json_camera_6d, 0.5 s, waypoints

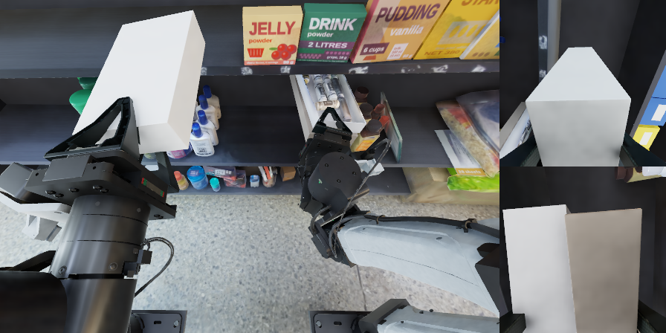R 158 -91 460, 23 -85 48, -9 47 88, 60. L -118 -43 230, -2 -88 47, -17 -46 -87, 44. Camera 541, 0 -53 -85
{"right": {"position": [0.158, -0.091, 0.460], "rotation": [0.969, 0.246, -0.035, -0.088, 0.469, 0.879], "gripper": 0.060}, "left": {"position": [-0.118, -0.043, 0.230], "rotation": [-0.985, 0.102, 0.141, -0.172, -0.456, -0.873], "gripper": 0.044}}

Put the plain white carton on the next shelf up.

{"right": {"position": [0.098, -0.076, 0.491], "rotation": [0.970, 0.242, -0.038, -0.085, 0.479, 0.874], "gripper": 0.057}, "left": {"position": [-0.123, -0.100, 0.261], "rotation": [-1.000, 0.005, 0.004, -0.006, -0.511, -0.860], "gripper": 0.000}}
